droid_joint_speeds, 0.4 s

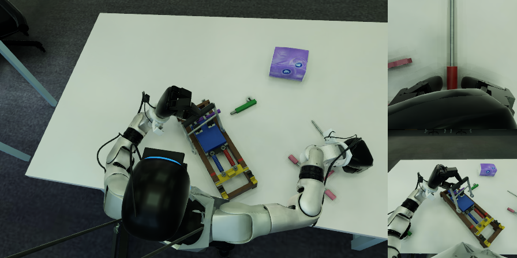R joints -31 -65 29 25 -10 65 14, 286 -428 14, 21 15 -97, 58 -81 0, 25, tips -28 70 128, -29 103 123, -56 44 53. L joints -42 34 -30 25 18 -59 30, 288 6 186, -15 -95 -29, -1 -29 96, 17, tips 22 70 121, 27 98 122, 53 40 49. Camera -98 -164 902, 42 21 -88, 20 -97 -14

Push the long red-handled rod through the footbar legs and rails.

[0.01, 0.02, -0.02, 0.02, 0.00, -0.01, -0.03, 1.00, 0.002, 0.013, -0.003, 0.003, -0.010, -0.003, 0.000, 0.000, 0.000, 0.00, 0.00, 0.00, 0.00, 0.00, 0.00, 0.00, 1.00, 0.000, 0.000, 0.000, 0.000, 0.000, 0.000, 0.000, 0.000, 0.000]
